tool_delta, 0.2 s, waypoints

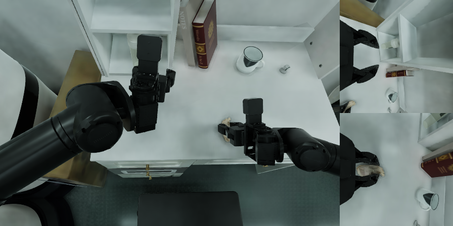R 266 705 263, -7 83 56, 99 0 14, 31. L -11 492 360, 9 58 81, 99 1 -11, 62. Camera 719, 6 91 40, 100 -6 0

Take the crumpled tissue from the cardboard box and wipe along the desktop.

R501470501502500499481 L500500500500500500501
